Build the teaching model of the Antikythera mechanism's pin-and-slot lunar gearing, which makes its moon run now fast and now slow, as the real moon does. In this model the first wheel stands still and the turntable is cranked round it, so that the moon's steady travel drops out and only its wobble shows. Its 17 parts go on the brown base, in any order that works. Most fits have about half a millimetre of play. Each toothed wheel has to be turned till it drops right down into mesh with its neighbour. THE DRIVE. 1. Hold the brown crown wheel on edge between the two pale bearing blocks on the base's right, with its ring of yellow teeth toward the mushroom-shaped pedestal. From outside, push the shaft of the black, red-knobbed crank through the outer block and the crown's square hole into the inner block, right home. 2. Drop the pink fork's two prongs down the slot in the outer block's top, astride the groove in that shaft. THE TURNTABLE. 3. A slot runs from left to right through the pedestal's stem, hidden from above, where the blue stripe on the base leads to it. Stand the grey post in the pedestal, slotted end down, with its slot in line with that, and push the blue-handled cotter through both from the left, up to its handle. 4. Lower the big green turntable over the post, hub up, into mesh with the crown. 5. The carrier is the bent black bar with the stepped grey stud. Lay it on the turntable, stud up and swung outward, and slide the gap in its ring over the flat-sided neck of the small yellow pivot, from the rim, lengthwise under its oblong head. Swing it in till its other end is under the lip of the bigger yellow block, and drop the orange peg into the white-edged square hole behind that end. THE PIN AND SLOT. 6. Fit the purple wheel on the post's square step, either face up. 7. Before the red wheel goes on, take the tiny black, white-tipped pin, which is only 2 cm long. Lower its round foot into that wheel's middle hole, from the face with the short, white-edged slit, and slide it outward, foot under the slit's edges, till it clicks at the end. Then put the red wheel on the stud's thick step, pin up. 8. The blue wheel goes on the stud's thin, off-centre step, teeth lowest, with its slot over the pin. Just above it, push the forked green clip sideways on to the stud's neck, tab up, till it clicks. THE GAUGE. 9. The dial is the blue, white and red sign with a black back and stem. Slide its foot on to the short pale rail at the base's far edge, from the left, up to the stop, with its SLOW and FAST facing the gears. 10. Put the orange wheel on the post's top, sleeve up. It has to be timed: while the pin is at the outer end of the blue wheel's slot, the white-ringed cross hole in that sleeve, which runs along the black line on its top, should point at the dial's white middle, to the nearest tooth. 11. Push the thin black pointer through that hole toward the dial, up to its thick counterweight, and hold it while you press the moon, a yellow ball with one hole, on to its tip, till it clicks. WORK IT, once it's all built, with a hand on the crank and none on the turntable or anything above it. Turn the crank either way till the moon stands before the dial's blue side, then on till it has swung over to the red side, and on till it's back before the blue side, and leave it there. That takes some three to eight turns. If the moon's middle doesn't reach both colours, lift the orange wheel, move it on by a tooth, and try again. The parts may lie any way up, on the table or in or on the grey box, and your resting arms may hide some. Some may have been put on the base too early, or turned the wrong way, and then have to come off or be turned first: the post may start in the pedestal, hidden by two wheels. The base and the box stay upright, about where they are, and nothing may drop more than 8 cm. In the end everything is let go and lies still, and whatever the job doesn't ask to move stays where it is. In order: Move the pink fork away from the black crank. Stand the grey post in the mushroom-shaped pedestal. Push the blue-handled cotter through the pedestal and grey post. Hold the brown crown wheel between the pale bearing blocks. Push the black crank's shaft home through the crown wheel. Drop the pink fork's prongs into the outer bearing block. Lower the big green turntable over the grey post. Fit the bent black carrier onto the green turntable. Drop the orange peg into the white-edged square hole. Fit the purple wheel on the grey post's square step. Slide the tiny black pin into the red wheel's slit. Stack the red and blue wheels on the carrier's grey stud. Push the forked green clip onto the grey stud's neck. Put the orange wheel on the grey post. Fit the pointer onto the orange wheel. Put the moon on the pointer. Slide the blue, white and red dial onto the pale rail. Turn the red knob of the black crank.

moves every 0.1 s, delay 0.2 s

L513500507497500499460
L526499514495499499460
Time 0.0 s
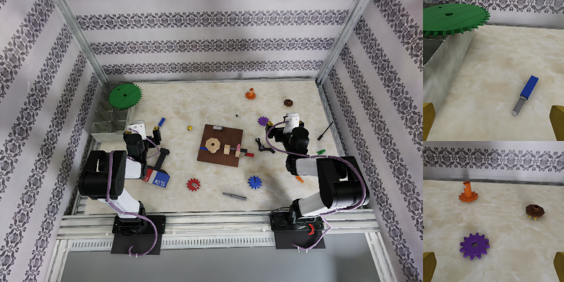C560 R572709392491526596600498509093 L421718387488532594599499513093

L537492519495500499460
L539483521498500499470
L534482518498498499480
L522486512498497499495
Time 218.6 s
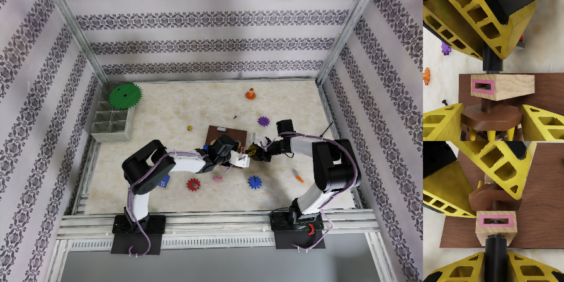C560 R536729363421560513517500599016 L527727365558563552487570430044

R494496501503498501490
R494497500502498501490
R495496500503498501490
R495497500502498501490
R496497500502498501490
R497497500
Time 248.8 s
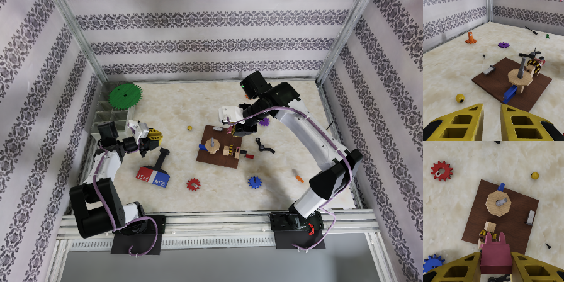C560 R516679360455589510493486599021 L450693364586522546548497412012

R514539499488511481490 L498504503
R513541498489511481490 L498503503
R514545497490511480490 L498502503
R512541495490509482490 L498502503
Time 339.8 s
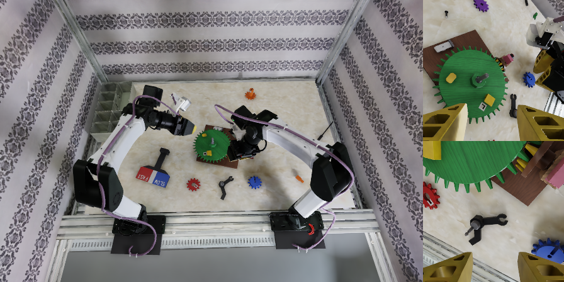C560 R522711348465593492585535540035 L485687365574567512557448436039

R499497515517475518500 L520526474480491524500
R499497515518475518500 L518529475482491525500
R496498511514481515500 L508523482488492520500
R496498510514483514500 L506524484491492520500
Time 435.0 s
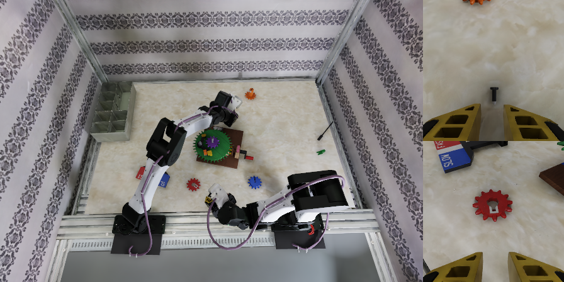C560 R494729316435547560567499574019 L523732415547572552574500433016

L510499510502500497500
L512493512503500497500
L512492512504500497500
L511493511503501497500
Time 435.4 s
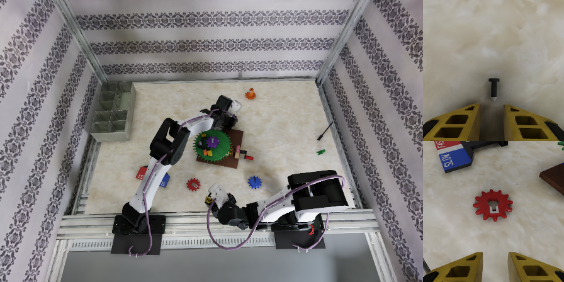C560 R494729316435547559567499574019 L523739415545574550575499433016

L509494508503501498500
L508495506
L505498504
L505499503
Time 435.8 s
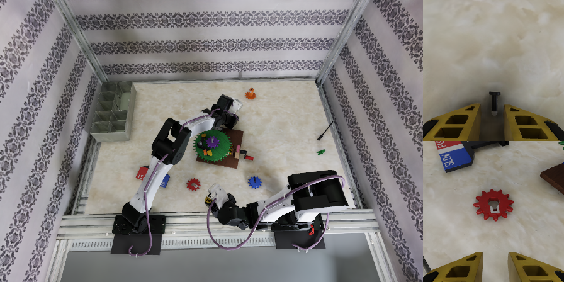C560 R494729316435547559567500574019 L525739417547572551575499433016

L505501503
L504501502
L504501501
L503501501
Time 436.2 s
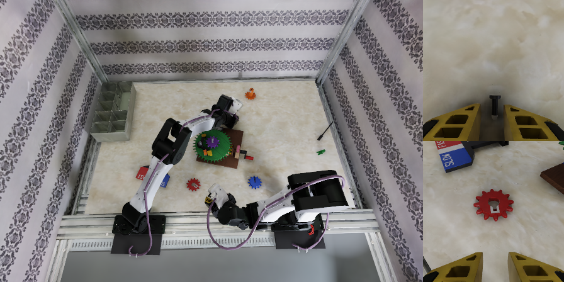C560 R494729316435547559567500574019 L525739418547571552575499433016

L503501500
L503501500
L503501500
L503501500
L502501500
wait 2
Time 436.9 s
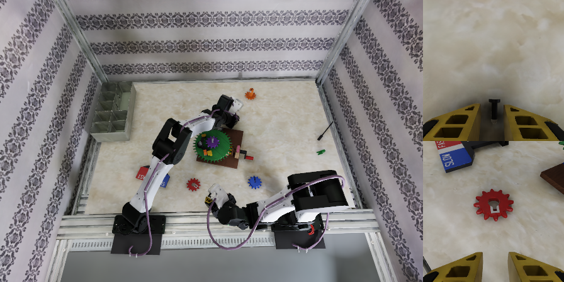C560 R494729316435547559567500574019 L526739418548571552574499433016

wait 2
L499501498
L498502497
L498502497
L498502497
L498502497
L498502497
L498502497
L498502497
L498502497
L498502497
L498502497
L498502497
L498502497
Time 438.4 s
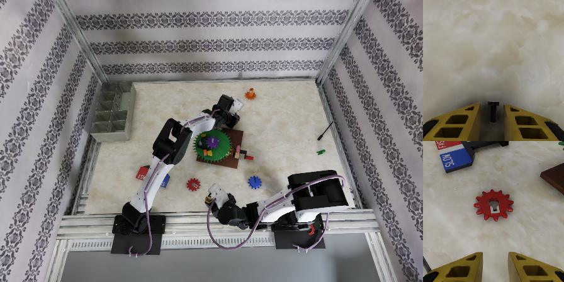C560 R494729316434547559567500574019 L526739418548570553574500433016

L498502497
L498502497
L498502497
L498502497
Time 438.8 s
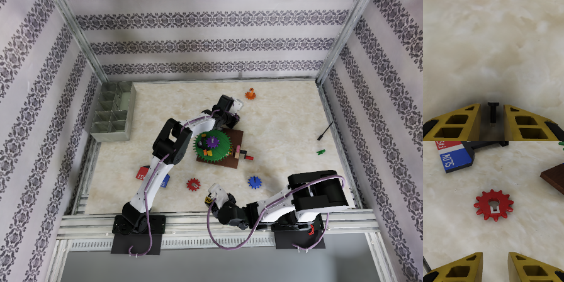C560 R494729316434547559567500574019 L526739418548570553574500433016

L499500498
L500498499
L499498500
L500497500
L500497500
L500497500
L500498500
L500499500
L500500500
L499500499
L500500499
L500500499
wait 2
L499498500
L499495499
L499495499
L498494499499500501500
L499494500
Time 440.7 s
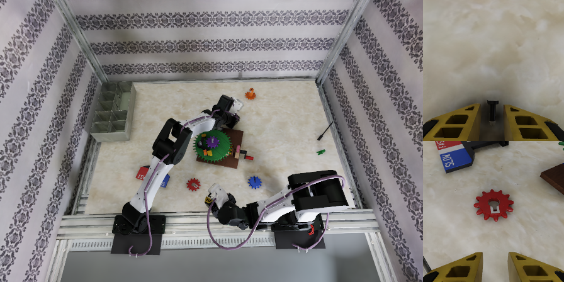C560 R494729316434547559567500574019 L526739418548571552574500433016

L499495501
L500495502
L500497503
L500497503
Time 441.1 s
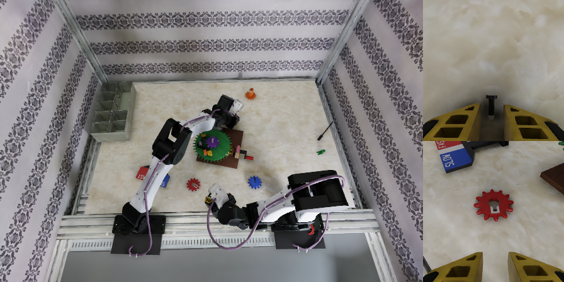C560 R494729316434547559567500574019 L525739417547572551574500433016

L500496503
L500496503
L500496503
L500497503
L500497503
L501497503
L501497503
L500497503
L500497502
L500498502
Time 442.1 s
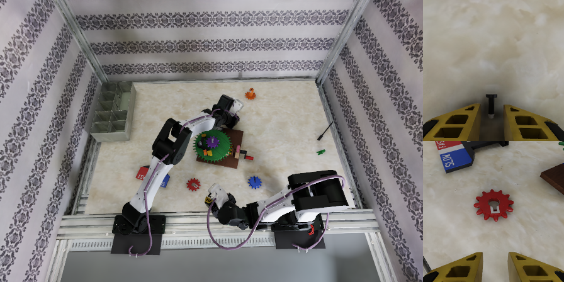C560 R494729316434547559567500574019 L525739417547572551574499433016

L500498502
L500498502
L501498502
L501498501
L501498501
L501498501
L501498501
L501498501
L501498501
L501498503
L502497506501499498500
L502497506
L503497505
L503499504
L502500503
L503500503
L503501503
L502501503
L502501503
L503501503
L503501503
L503501503
L502501503
L502501503
L502500503
L502501503
L502502502
L501502501
hold
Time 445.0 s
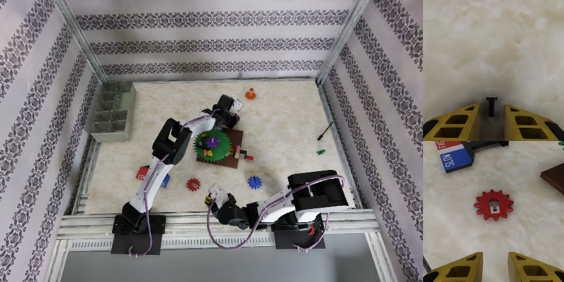C560 R494729316434547559567500574019 L526739418547571552574499433016

hold
hold
L499501500499500501492
L499500501499500501492
L499500501499500501495
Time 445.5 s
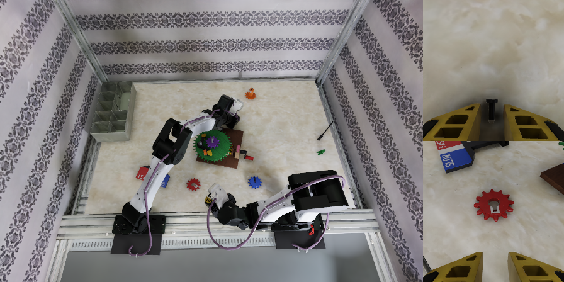C560 R494729316434547559567500574019 L526739418547571552574499433012

hold
L498500499
L498500499
L498500499
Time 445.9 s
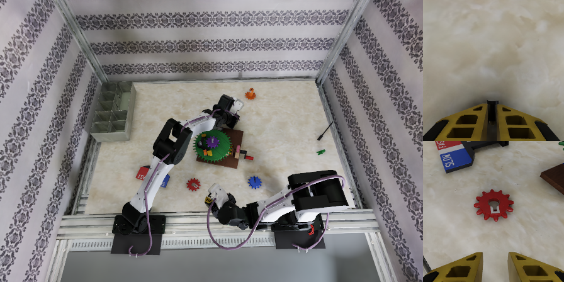C560 R494729316434547559567500574019 L526739418548571552574499433005

L498500499
L498501499
L498501499
hold
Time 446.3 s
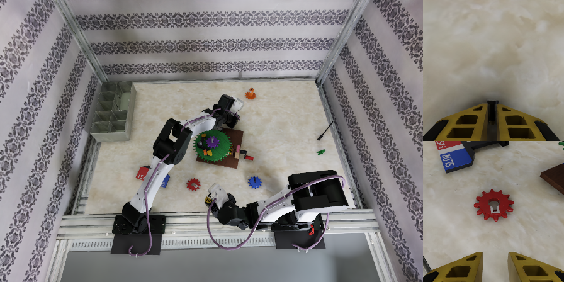C560 R494729316434547559567500574019 L526739418547571552574499433005

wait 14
L499496499
L498492499
L499483499
L499474500501500500500
L500475500
L500475501
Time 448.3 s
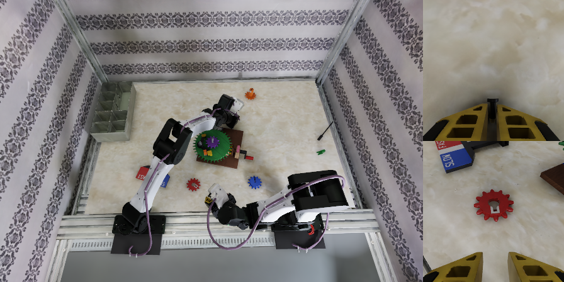C560 R494729316434547559567500574019 L526739418546573551574499433005

L501475502
L501475502503500498500
L501475502503500498500
L501475502503500498500
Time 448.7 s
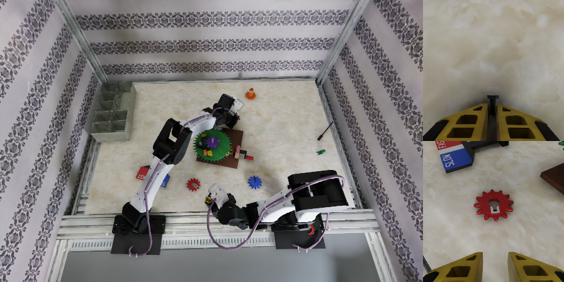C560 R494729316434547559567500574019 L525739417546574550575499433005

L502475503503500498500
L503477504504500497500
L504481505504500497500
L504488504503500498500
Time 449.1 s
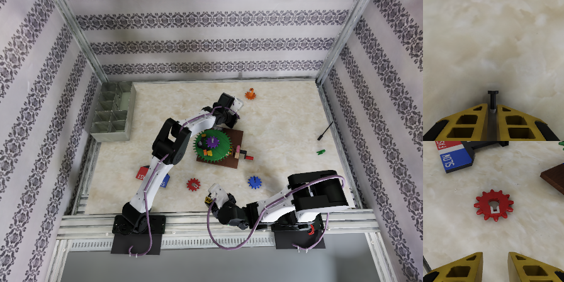C560 R494729316434547559567500574019 L525736417546574550575499433005

L503495503
L502499503
L502500502
L502500502
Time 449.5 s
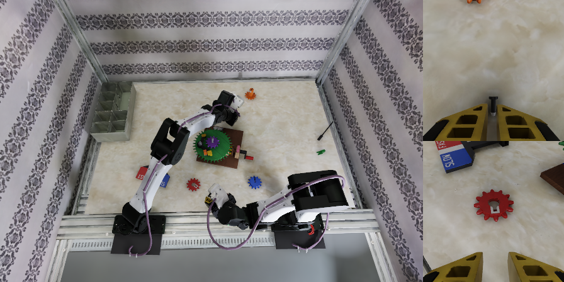C560 R494729316434547559567500574019 L525733417546572551575499433005

L502500502
L502501502
L501502501
L501503501
L501504500
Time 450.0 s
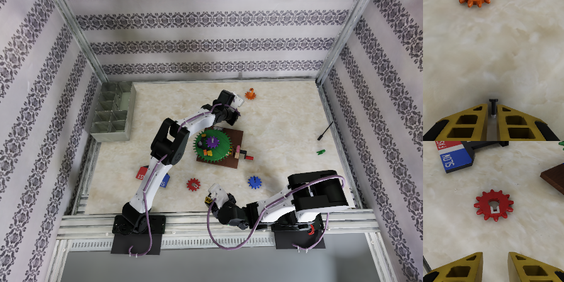C560 R494729316434547559567500574019 L526732418547572551575499433005

L500504501
L500504500
L500504500
L500504499
L499505499
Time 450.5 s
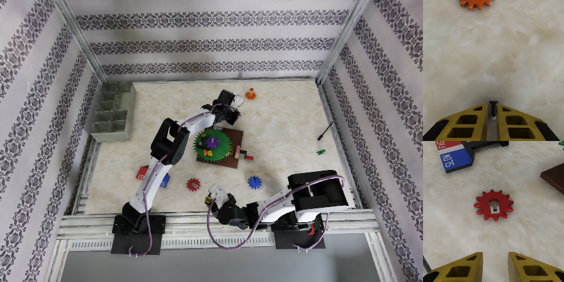C560 R494729316434547559567500574019 L526731418547571552575499433005

L499505499
L500509499
L500514499
L500514499
L500518498
L499522497
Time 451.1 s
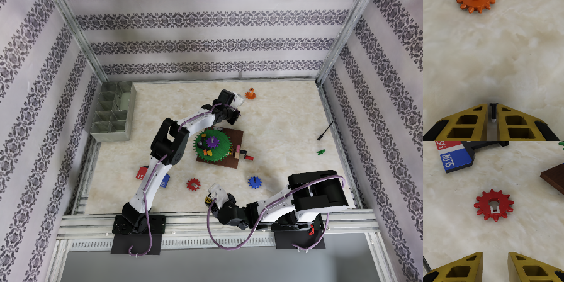C560 R494729316434547559567500574019 L526731419548570553575499433005

L499525496
L498529494497500502500
L497533493496500503500
L496536491495500504500
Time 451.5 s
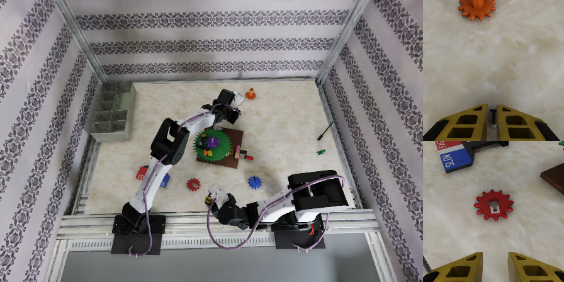C560 R494729316434547559567500574019 L527729420549568554574500433005

L496536491495500504500
L496534491495500504500
L496532491495500504500
L496531491495500504500
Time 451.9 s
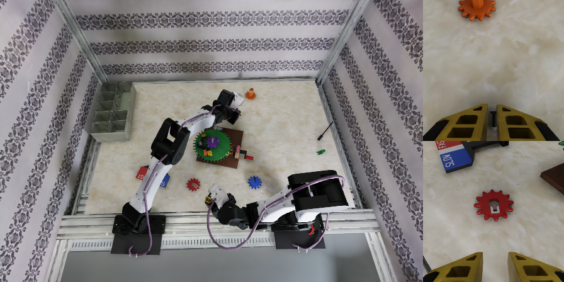C560 R494729316434547559567500574019 L527731420549568555574500433005

L496531491495500504500
L496531491495500504500
L496528491495500504500
L497518494497500502500
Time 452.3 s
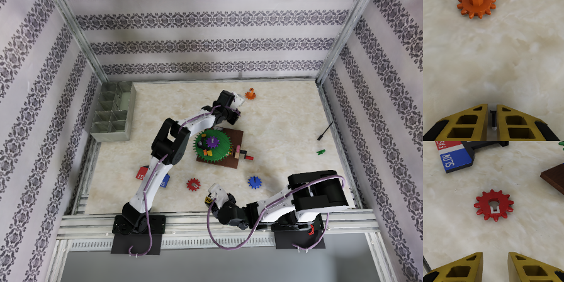C560 R494729316434547559567500574019 L526736419548570553575500433005

L499506497
L499503498
hold
hold
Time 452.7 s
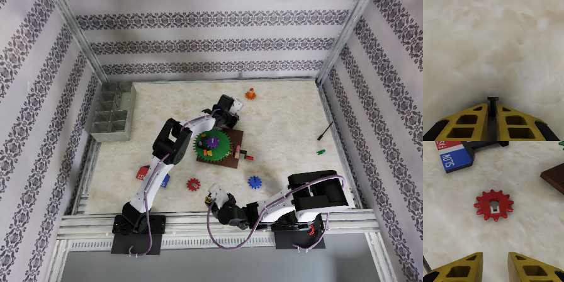C560 R494729316434547559567500574019 L526739418547571552575499433005

hold
L500499500500500500495
L500499500500499500495
hold
hold
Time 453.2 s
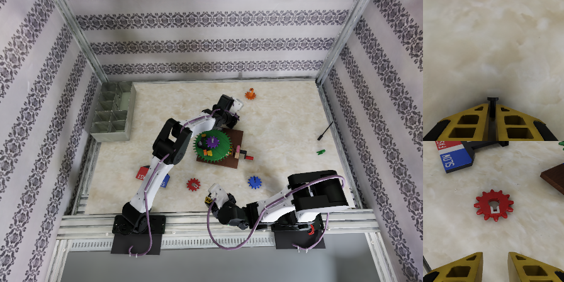C560 R494729316434547559567500574019 L526739418547571552575499433003

hold
L500499500499500500506
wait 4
L500495499
L500491499
L500482499
L500473500
L501474500
L502474500
L502475502
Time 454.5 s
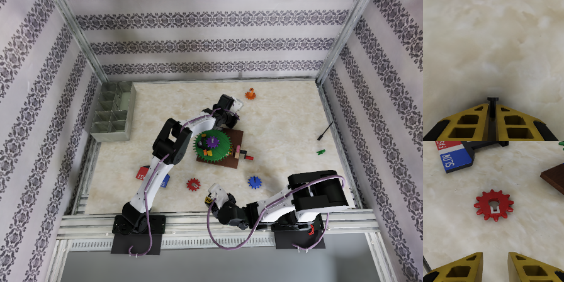C560 R494729316434547559567500574019 L525739417546573551575499434004

L503475503503500498500
L503474503503500498500
L503474503503500498500
L503475503503500497500
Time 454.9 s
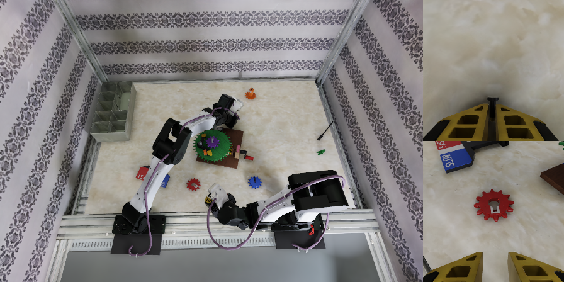C560 R494729316434547559567500574019 L525739417545574550575499434004

L503476503504500497500
L503478503504500497500
L502484503503500498500
L501493502
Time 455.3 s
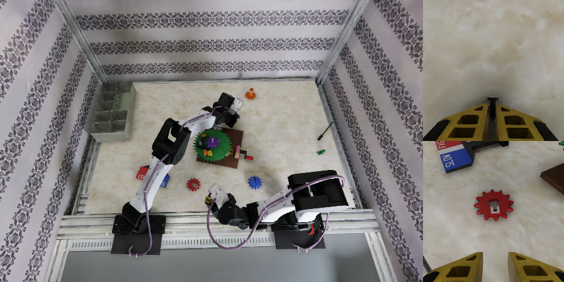C560 R494729316434547559567500574019 L525734418546573551575499434004

hold
L500504500
L500504500
L501504500
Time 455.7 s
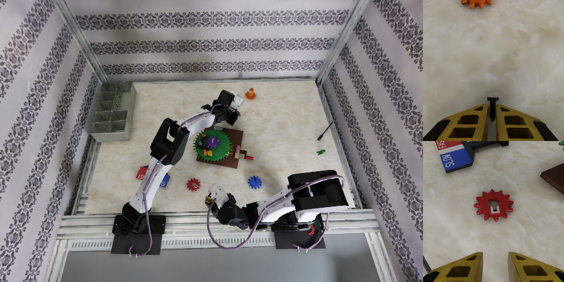C560 R494729316434547559567500574019 L525731418547571552575499434004

L500504500
L500504500
L501504500
L500504500
L500503500
L500503500
L490499510495498501500
L480496520490495502500
L470492525489492501500
L456505523486490501500
L447524514482489503500
L459531504483492504500
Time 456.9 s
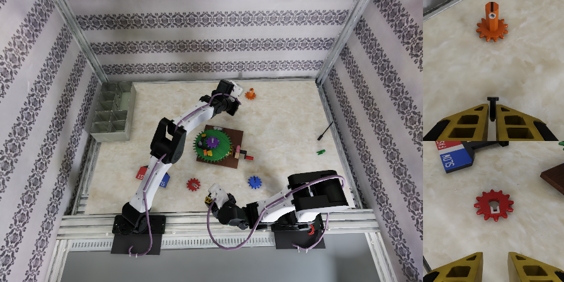C560 R494729316434547559567500574019 L521718427546568557579498439004

L463527499484492502500
L463526495484492501500
L456524495484490501500
L460521495486491501500
